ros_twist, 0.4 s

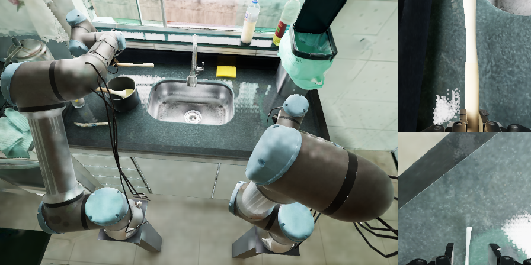R 419 -357 85, 29 -22 -93, 61 79 0, 45. L 770 508 87, 19 -23 -96, -98 -6 -18, 17. Camera -167 6 968, 52 2 -85, 7 -100 2

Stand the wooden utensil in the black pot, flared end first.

right_twist: {linear: {x: 0.000, y: 0.000, z: 0.000}, angular: {x: 0.00, y: 0.00, z: 0.00}}
right_gripper: {position: 0.045}
left_twist: {linear: {x: -0.029, y: -0.045, z: 0.169}, angular: {x: 0.47, y: -0.28, z: -0.75}}
left_gripper: {position: 0.000}
